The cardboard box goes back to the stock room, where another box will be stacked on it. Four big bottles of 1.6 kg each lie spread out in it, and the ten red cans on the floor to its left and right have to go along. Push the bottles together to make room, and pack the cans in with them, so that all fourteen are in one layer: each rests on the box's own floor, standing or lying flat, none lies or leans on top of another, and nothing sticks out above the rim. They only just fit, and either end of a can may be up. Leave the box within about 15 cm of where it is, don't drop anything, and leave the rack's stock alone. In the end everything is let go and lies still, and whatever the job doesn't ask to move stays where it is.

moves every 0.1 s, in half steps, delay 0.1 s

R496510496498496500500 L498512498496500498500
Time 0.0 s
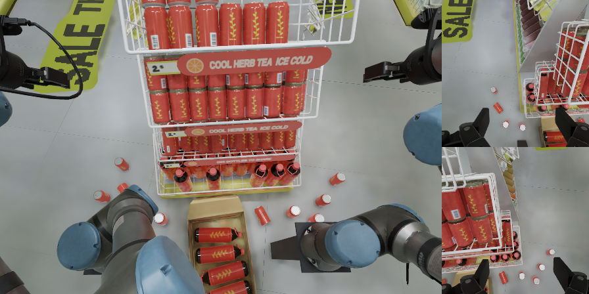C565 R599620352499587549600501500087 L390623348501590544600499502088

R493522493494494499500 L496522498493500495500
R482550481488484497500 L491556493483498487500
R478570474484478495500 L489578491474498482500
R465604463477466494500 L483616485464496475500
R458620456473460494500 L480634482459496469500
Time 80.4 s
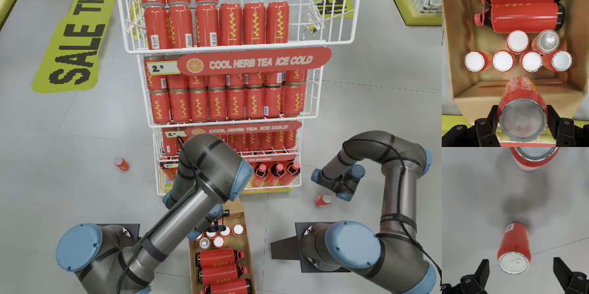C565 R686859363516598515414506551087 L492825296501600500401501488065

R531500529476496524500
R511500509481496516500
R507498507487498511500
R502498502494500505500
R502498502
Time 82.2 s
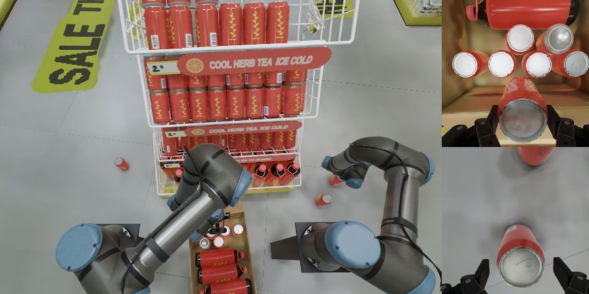C565 R692871367501600500413500549087 L494842296501600499401501489065

R498510496500500502488 L500548502
R498504496500500500460 L500562500
R498504496498500500469 L500572500
R498504496498500500471 L500576500
R496504496498500502480 L498572500
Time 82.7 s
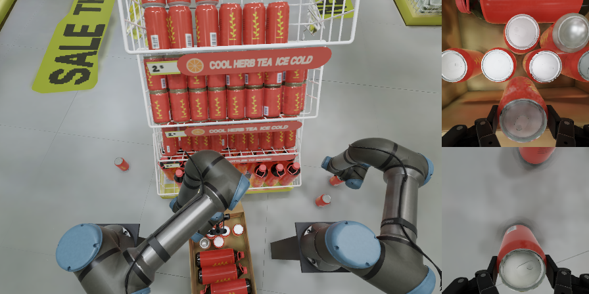C565 R692872367500600500413500549065 L494855296501600500401501489065

R496492496500500500480 L500564500
R496480496500500500480 L500560500
R498450498 L500542500
R500428504 L500530500
R500434504 L500512500
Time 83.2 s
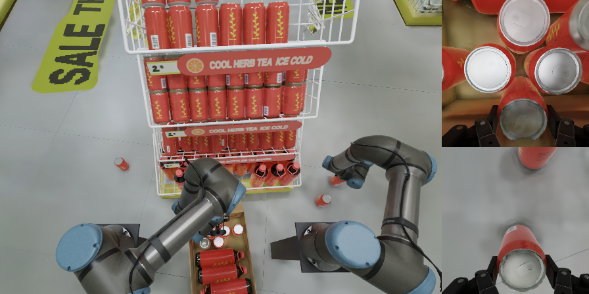C565 R692867366500600500413500549065 L494868296501600500401501489065

R500452504 L500506500
R498478502 L500500500500500500514
R498490502 L500500500500500500509
L500500500500500500509
hold
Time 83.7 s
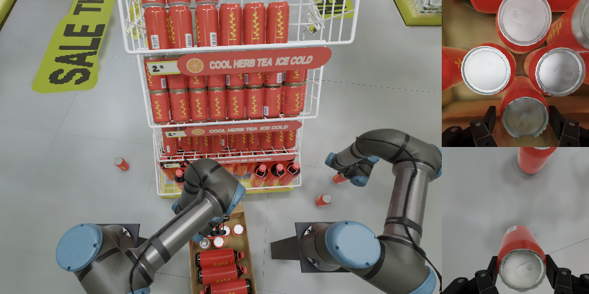C565 R692859367500600500413500549065 L494869296501600500401501489074

L500490500
L500480500
L500456502
L504440504
L504418504
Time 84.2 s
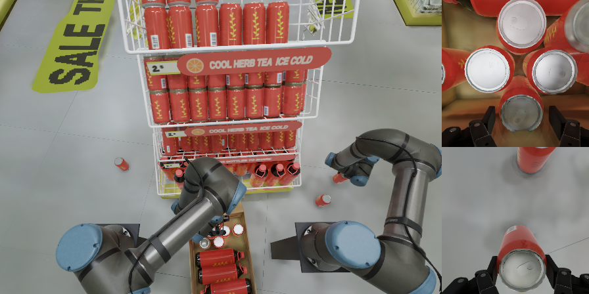C565 R692858367500600500413500549065 L493865295501600499401501489074

L504406504
L502404502
L502412502
L502438502
L502458504
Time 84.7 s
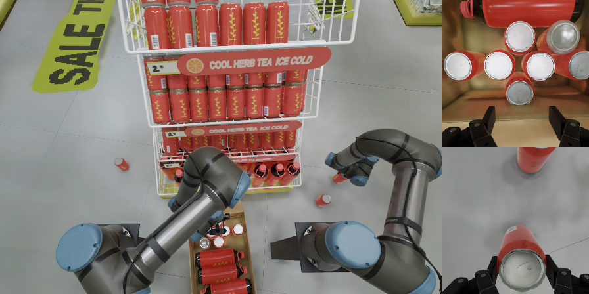C565 R692859367500600500413500549065 L494846295501600499401501489074

L502482504
L502490502
L502496502
L502498502
L502498504
L502498502
L502498502
L502498502
hold
L502498502
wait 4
R492492497498500502490 L488500503502496504514
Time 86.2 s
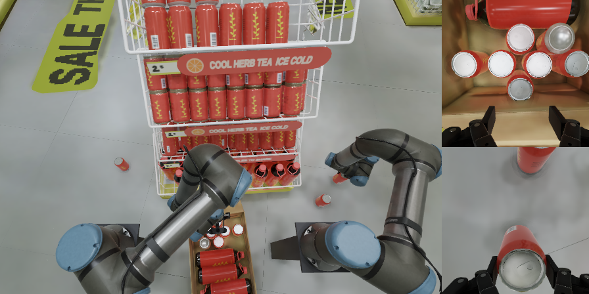C565 R692859367500600500413500549065 L494842296501600500401501489074

R483484493496500502490 L476502504507492505514
R463462485492502503490 L445502509515484511513
R450444484490502503490 L421504511520476516500
R427420472488504503490 L381504515528466524500
R413406468486502503490 L359506521535458529500
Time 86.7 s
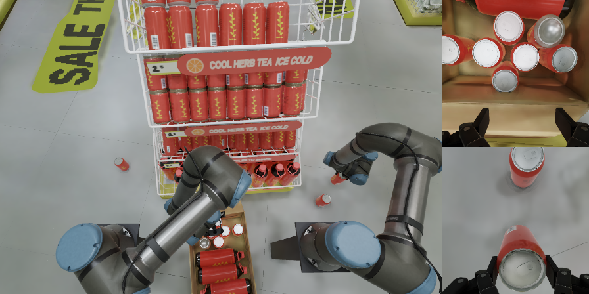C565 R684852364498600495413501550065 L484842298493599509403495477088

R400392461486504503490 L337504518539456533500
R398388463486502503490 L335502519539456533500
R396388459488502503490 L333504515533464537500
R394388461490502503490 L333508515528468540500
R394388459492502503490 L334514511514478547500
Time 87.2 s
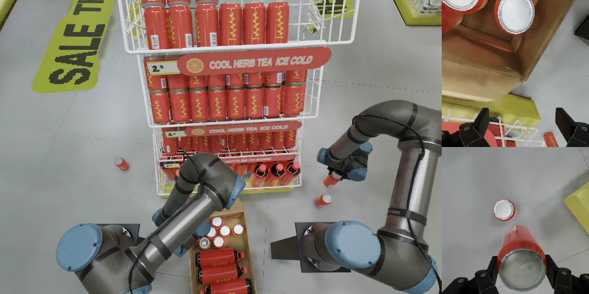C565 R661829354495599484414504551065 L448843302462588529418483445088

R394388459492502503490 L334518507503482552500
R392390457494498501490 L335520499483486556500
R390392458494498501490 L335520495473486555500
R388396458 L336512484462478542500
R386398458498498502490 L338506480459470532500
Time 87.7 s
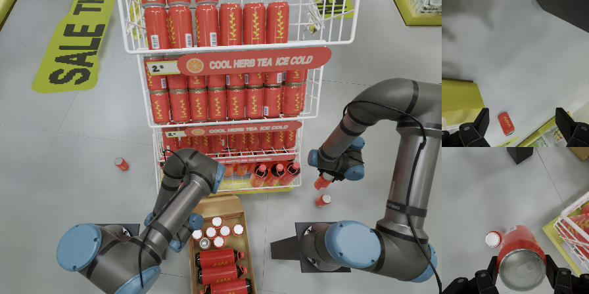C565 R636804344494597478414506551065 L411846303427566517440450438088

R382402456500494504490 L354492479471456511500
R380406458500492504490 L370486481486450497500
R374414459500488502490 L390480500508446481500
R370420459500484500490 L401482515520446472500
R364430458502478502490 L406486554527462465500
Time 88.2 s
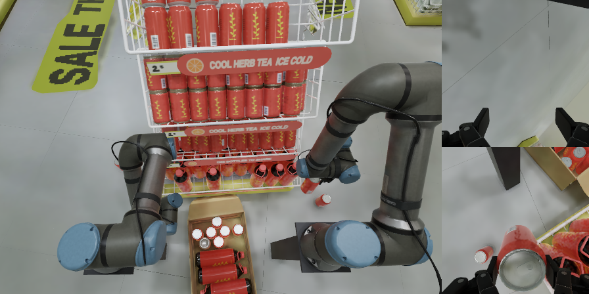C565 R609783334494597477411505546065 L380844301427566482464440428088

R362438458502476502490 L404490577527478463500
R356452459498474502490 L403502609527496469500
R352462461496472500490 L406510621530500475500
R350478459494470501490 L414522638532498481500
R350490459494470499490 L420524640533494483500
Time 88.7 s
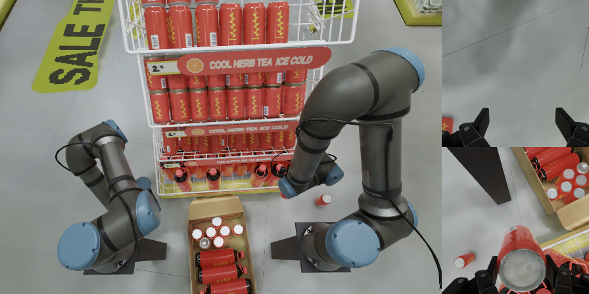C565 R577772325498597475404505527065 L359844322447584491463467413088

R350508459494472497490 L426526643533486483500
R348518461494474497490 L430526641530482481500
R352534459496476498490 L433528645530476477500
R354544459498478500490 L435530644528472475500
R360556458500482500490 L437530646523464470500
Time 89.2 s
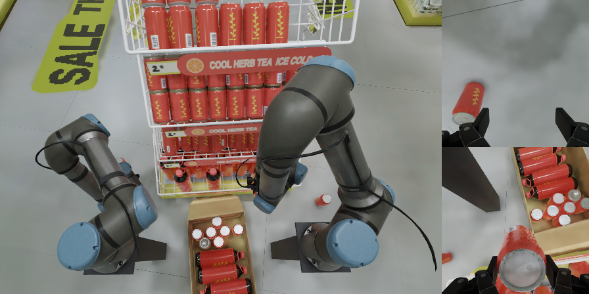C565 R542775316506596471400507505065 L343850355461592507472495404088

R360560460502486502490 L439530646519460466500
R364566460504488504490 L446526635511452461500
R364568458507488505490 L452526621504448457500
R368574458507490505490 L469520581496450460500
R370578457509490507490 L478518550491456467500
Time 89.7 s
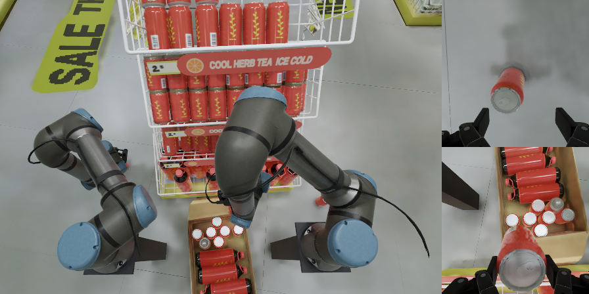C565 R511790306507596475400505494065 L331856385486599507508508401088

R374584459513492509490 L492510519490470479500
R376588459515492509490 L493506511491480485500
R386594462519496508490 L498502502495492494500
R395600465521496508490 L496500502
R425594474523498506490
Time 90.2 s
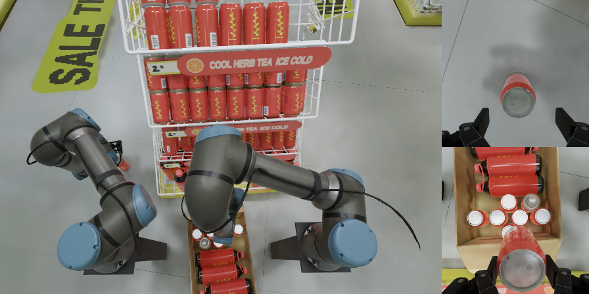C565 R483810297502599486401500489065 L330859390500600500527500404088

R446586483520500504490
R477560492516502501490
R486544495512500501490
R498518500506500499490
R498508500
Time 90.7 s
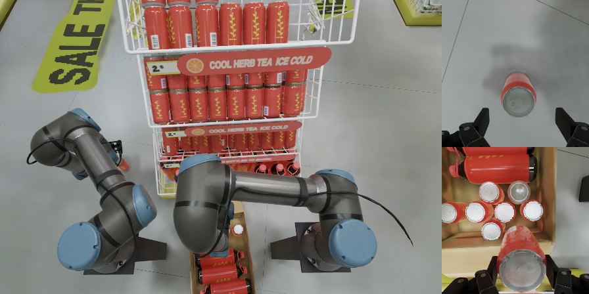C565 R474825294500600499401500488065 L330859390500600500528500404088

hold
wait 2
R492508501 L498514502
R486518499 L498526504
R488548499 L498554502
R498572500 L504570498
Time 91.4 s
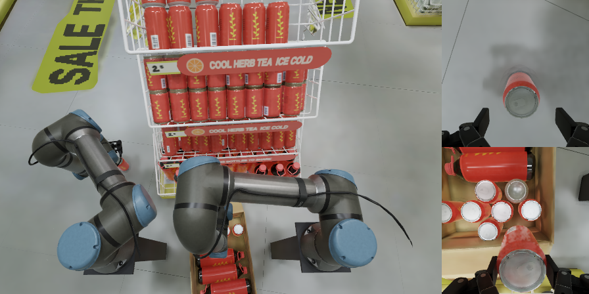C565 R472828294499600500401499489065 L329861391499600500528500404088

R502578500 L504566498
R502568500 L504548496
R504554500 L504524496500500498489
R502550500 L504512496500500498489
R502546500 L504504496500500498460
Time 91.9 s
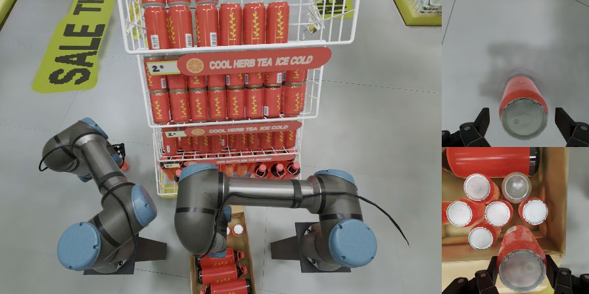C565 R472843294500600500401500489065 L329871391500600500527500404082

R502550500 L502504496500500500469
R504562500 L502504496500500500471
R502574500 L502504496500500500481
R502578500 L502492496500500500481
R504574500 L502480496500500500481
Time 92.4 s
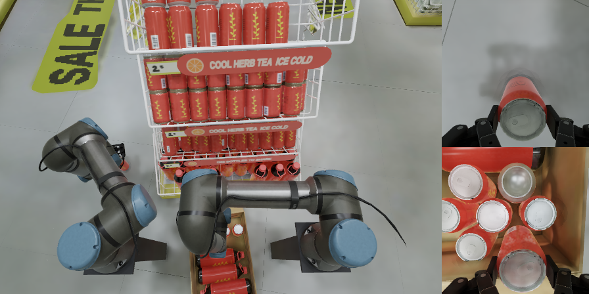C565 R471856294499600500401499489065 L329871391500600500527500404064

R504566500 L500450498
R504560500 L494424505
R504544500 L496430504
R504532500 L496448504
R504516500 L496476504
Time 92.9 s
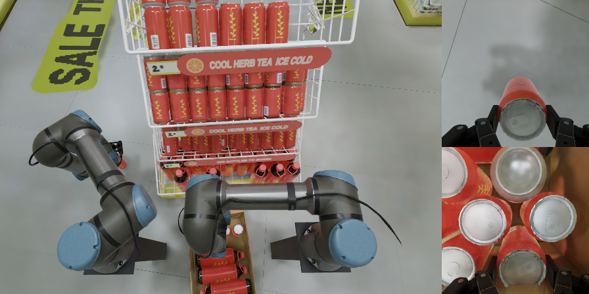C565 R471869294499600500401499489065 L330860390500600500527500404064

R504508500 L496488504
R504502500500500500514 L496498504
R504502500500500500508 L498498502
R504502500500500500508
R504502500
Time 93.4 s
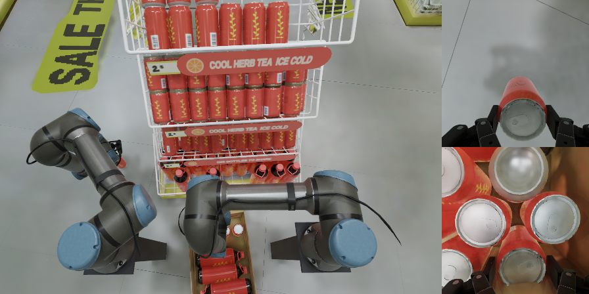C565 R471870294499600500401499489073 L329858390500600500527500404064

R504492500 L498498502
R502480500 L498498502
R500456500
R496438500
R496418500
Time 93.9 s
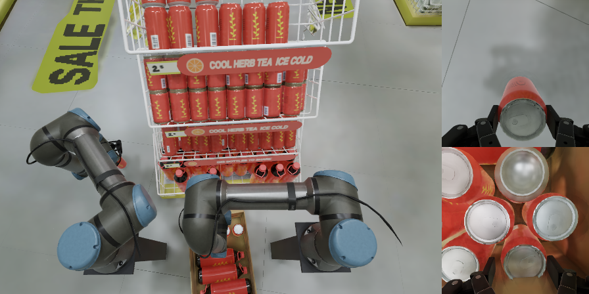C565 R473866294500600500401500489073 L329858390500600500527500404064

R494406501
R494406501
R496412500
R496438500
R496456500
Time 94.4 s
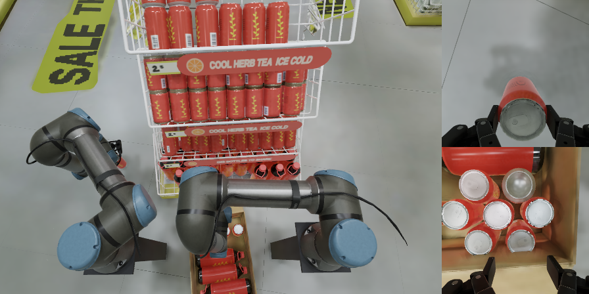C565 R472847294500600500401500489073 L329858390500600500527500404064

R496480500
R498490500
R496498500
R496498500
R496498500
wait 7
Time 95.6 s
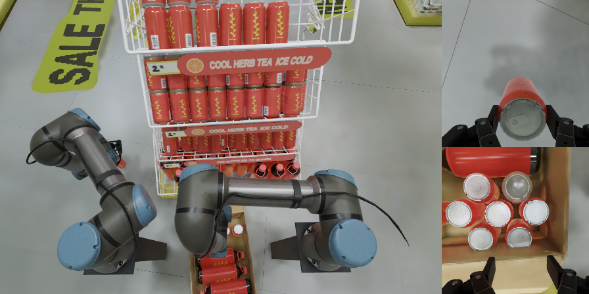C565 R472843294500600500401500489073 L329858390500600500527500404064

R510496501498504498514 L505494493498500500490
R520492504496506496514 L513488485
R551482512489514491514 L531472463494500499490
R572476516483518487500 L546462448494498499490
R604462523476530482500 L566442424492498501490
